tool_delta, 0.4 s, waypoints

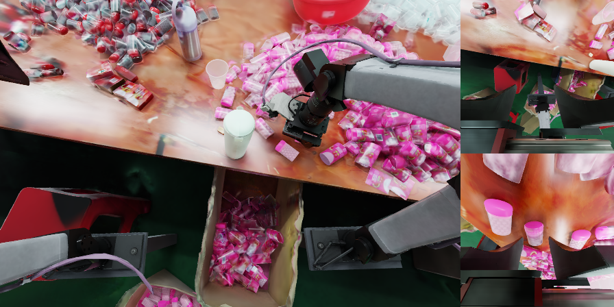R 237 532 247, -3 100 2, 36 -1 93, 59. L -361 248 215, 1 88 48, 100 -1 0, 87. Camera 558, 1 94 34, 100 -1 0

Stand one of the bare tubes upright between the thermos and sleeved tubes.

R507505505498477500499 L500500500500500500500
